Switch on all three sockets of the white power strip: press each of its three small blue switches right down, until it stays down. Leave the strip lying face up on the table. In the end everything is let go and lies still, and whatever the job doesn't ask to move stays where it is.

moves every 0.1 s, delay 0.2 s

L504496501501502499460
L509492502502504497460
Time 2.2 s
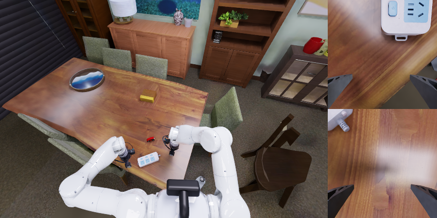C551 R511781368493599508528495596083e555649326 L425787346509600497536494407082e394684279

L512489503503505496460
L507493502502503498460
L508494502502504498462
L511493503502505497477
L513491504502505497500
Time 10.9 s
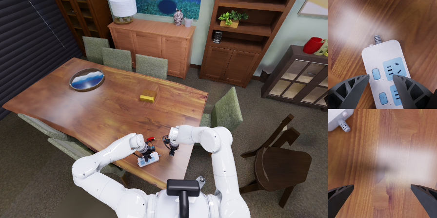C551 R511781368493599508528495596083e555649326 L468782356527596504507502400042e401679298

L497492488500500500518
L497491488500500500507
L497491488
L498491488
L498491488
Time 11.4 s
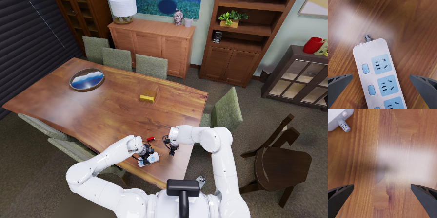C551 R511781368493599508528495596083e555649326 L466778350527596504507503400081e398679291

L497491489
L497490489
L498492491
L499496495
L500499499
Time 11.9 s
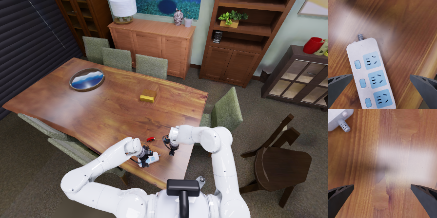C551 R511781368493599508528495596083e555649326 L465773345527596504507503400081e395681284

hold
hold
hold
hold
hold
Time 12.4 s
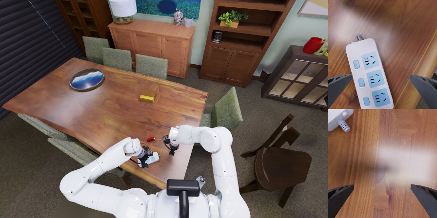C551 R511781368493599508528495596083e555649326 L465773344527596504507503400081e395681283

hold
hold
hold
hold
hold
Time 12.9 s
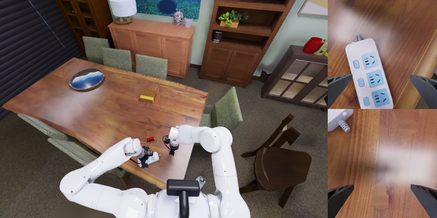C551 R511781368493599508528495596083e555649326 L465773344527596504507502400081e395681283

hold
hold
hold
hold
hold
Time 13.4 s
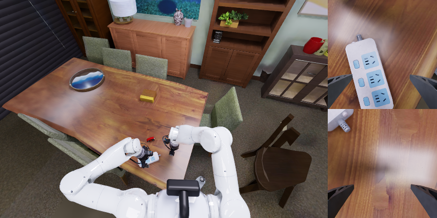C551 R511781368493599508528495596083e555649326 L465773344527596504507502400081e395681283

done
